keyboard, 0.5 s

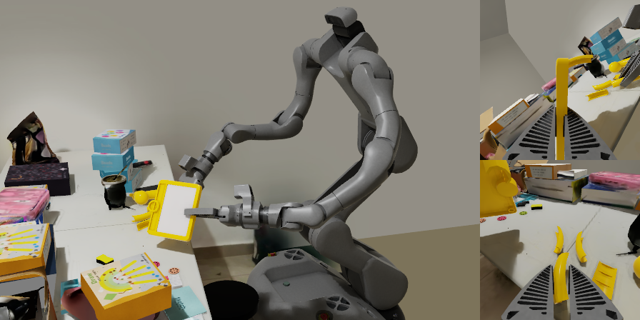R -264 854 1793, -56 59 -58, -72 1 70, 29. L -163 747 1549, -96 9 26, 26 57 78, 13. Base. Camera 881, 0 34 94, 100 0 0

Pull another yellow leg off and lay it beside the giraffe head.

R> f4 w3 x17 L> d3 f2 s2 x13
